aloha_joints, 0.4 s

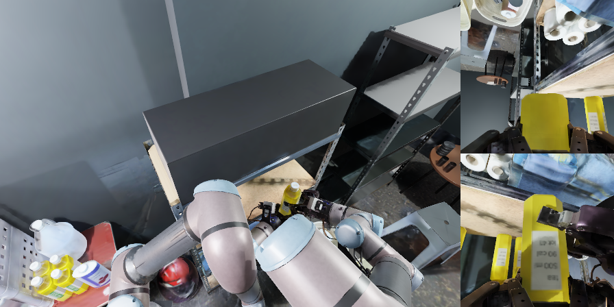R joints 36 -108 150 -99 -27 -126, 406 -237 159, 59 72 -37, -77 63 0, 54. L joints 13 -43 124 -239 -57 -12, 405 -241 82, 70 -65 -31, 68 73 0, 55. Camera -80 -4 989, 66 1 -75, -1 -100 -2
[0.222, -0.745, 2.156, -4.165, -1.003, -0.204, 0.62, 0.620, -1.881, 2.613, -1.725, -0.472, -2.192, 0.62]

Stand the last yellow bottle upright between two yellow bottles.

[0.222, -0.745, 2.156, -4.165, -1.003, -0.204, 1.00, 0.620, -1.881, 2.613, -1.725, -0.472, -2.192, 0.16]
